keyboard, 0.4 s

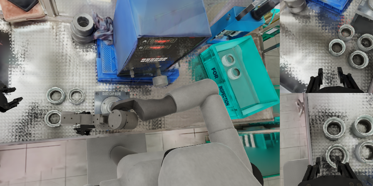R -55 770 35, -60 80 -2, -2 1 100, 33. L -260 706 129, 52 75 41, 62 0 -79, 34. Camera 866, 25 94 22, 97 -25 0

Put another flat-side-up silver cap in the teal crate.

R> d79 r53 w42 q5 j2 L> x1
